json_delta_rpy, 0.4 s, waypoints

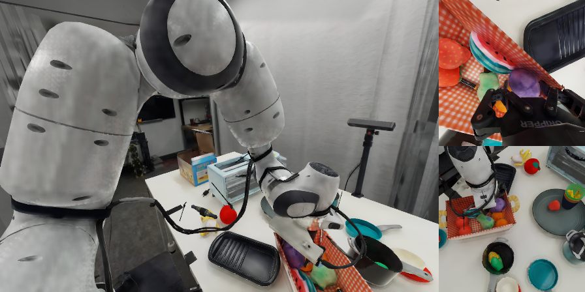R 522 -37 56, -2 19 -98, -6 98 19, 82. Camera 110 -280 590, 52 80 -29, 82 -56 -9

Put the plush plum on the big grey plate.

{"arm": {"position": {"x": 3.8, "y": 0.1, "z": -2.0}, "rotation": {"roll": 0.0, "pitch": -0.4, "yaw": -0.3}, "grip": 0.88}}
